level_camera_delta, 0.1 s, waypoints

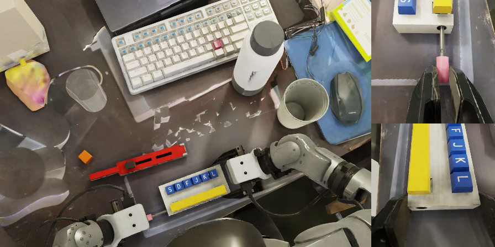R 77 969 80, -75 61 -26, -33 0 94, 64. L -86 964 -2, 62 76 22, 36 -2 -93, 12. Camera 984, 0 98 20, 100 0 0

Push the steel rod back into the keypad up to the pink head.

R500501499500500498490 L508499503502500499488
